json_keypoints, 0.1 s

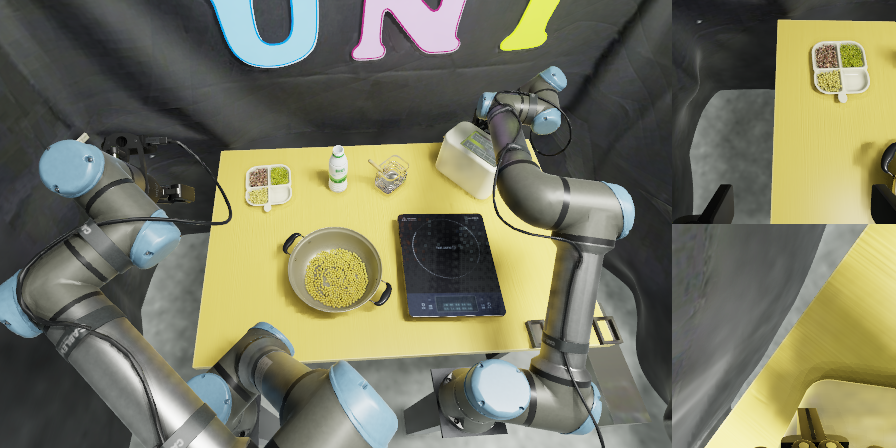R 834 -486 96, 17 47 -87, -77 -48 -41, 0. L 376 372 414, 47 -1 -88, 2 -100 2, 88. Camera -107 42 1086, 52 -3 -86, -5 -100 0
{"right": {"points": [814.4, -541.6, 199.9, 842.2, -480.7, 99.8, 826.6, -490.5, 91.5]}, "left": {"points": [320.1, 372.9, 520.4, 377.1, 317.8, 415.4, 374.9, 425.3, 413.0]}}

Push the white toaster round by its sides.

{"right": {"points": [813.6, -538.2, 191.0, 840.6, -477.1, 90.9, 825.0, -486.8, 82.7]}}
